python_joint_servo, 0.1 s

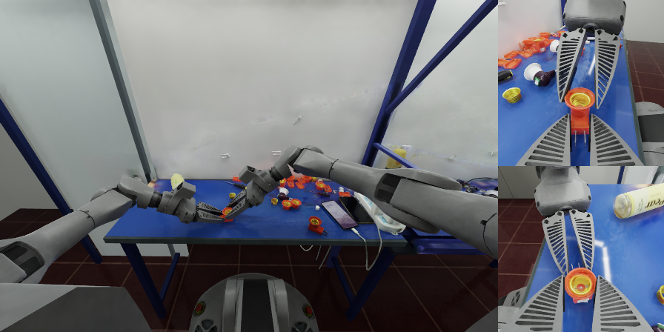R joints -24 -24 -70 -66 24 -20 60, 306 108 44, -4 70 -71, 100 5 0, 45. L joints 60 48 30 -72 -24 2 -67, 298 143 23, 22 -82 -53, -96 -26 0, 27. Base. Camera -240 26 569, 87 1 -50, 2 -100 1
right.servo_j([-0.425, -0.419, -1.220, -1.148, 0.426, -0.357, 1.046])
right.gripper.move(0.045)
left.servo_j([1.052, 0.844, 0.530, -1.265, -0.425, 0.037, -1.169])
left.gripper.move(0.027)
base.move(0.000, 0.000, 0.000)

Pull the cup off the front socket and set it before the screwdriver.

right.servo_j([-0.425, -0.424, -1.220, -1.159, 0.427, -0.360, 1.043])
right.gripper.move(0.000)
left.gripper.move(0.000)
